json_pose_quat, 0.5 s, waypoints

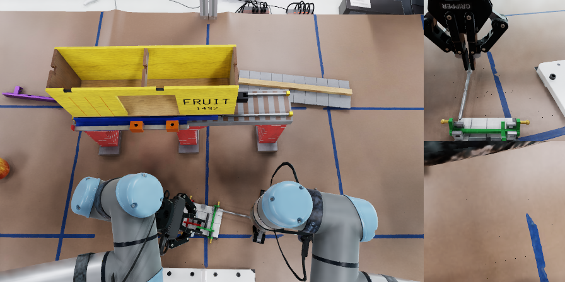R 247 -145 32, 0 2 -100, -97 23 0, 8. L 228 13 43, -16 -69 -71, -97 22 0, 26. Camera 188 -17 806, 35 -1 -94, -1 -100 1
{"right": {"position": [0.247, -0.145, 0.032], "rotation": [0.006, -0.622, 0.783, 0.005], "gripper": 0.008}, "left": {"position": [0.228, 0.013, 0.043], "rotation": [0.299, 0.575, -0.723, 0.239], "gripper": 0.026}}

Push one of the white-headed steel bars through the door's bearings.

{"right": {"position": [0.248, -0.140, 0.031], "rotation": [0.005, -0.622, 0.783, 0.005], "gripper": 0.000}, "left": {"gripper": 0.001}}
